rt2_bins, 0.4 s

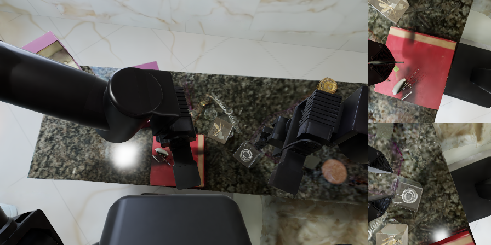R 277 -234 107, 0 0 -100, 34 94 0, 37. L 274 12 99, 0 -1 -100, -29 96 -1, 3. Camera 143 -13 742, 29 2 -96, 7 -100 0

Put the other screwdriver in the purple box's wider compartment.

0 128 128 128 128 128 128 164 218 181 115 132 127 134 255
